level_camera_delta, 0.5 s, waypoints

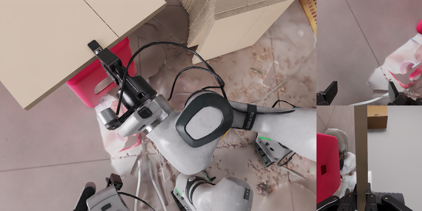R -75 416 171, -66 8 75, -5 -100 7, 16. L -75 622 -222, -26 96 5, 38 6 92, 89. Camera 921, 17 98 10, 99 -17 0

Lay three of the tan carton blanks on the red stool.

R504501500500500499484 L500499500
